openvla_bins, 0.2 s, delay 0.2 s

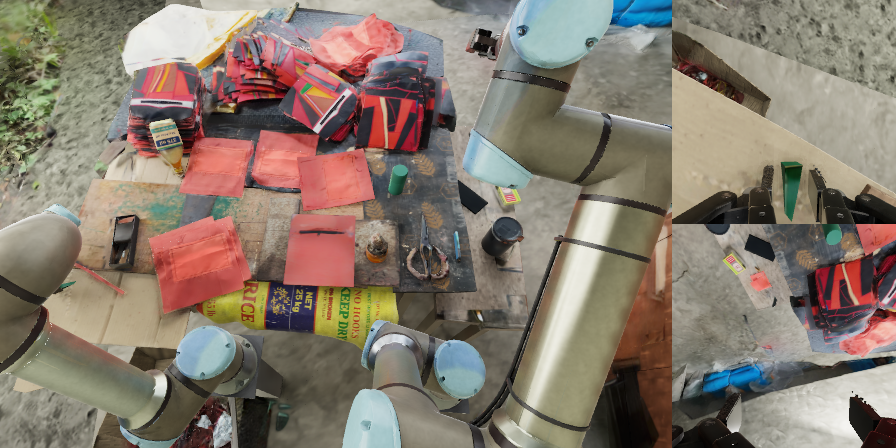R 290 -273 597, 30 -31 90, -92 -34 19, 87. L -833 181 1081, 0 47 88, -43 -80 43, 31. Camera 1054, 0 -48 -88

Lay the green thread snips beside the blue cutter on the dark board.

128 128 128 128 128 128 255 127 128 130 127 130 131 89
